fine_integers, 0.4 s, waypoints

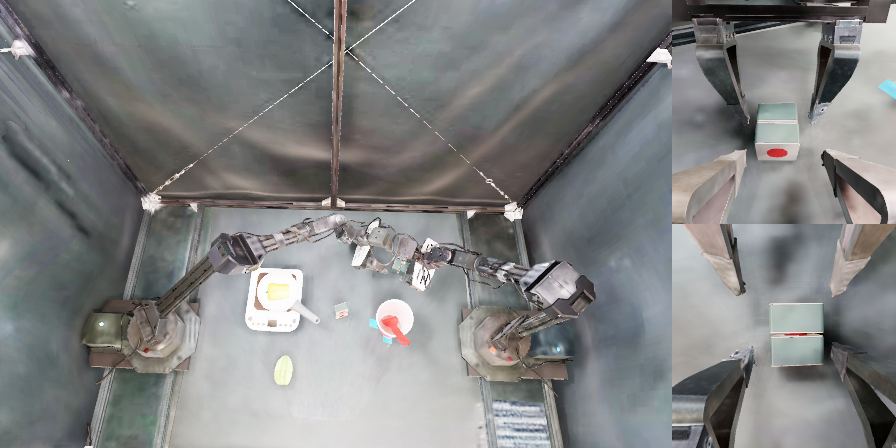R 213 -225 25, 17 43 -89, 93 -37 0, 57. L 230 -173 39, -34 -77 -55, -92 39 2, 58. Camera -220 5 1234, 43 -1 -90, 2 -100 2
21339,-22473,2518,-23296,-15758,-5681,5746,22973,-17346,3890,12391,-18434,6443,5767

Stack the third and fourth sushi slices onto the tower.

21357,-22496,2521,-23310,-15736,-5687,5822,22504,-19401,2180,12460,-18337,6771,5836
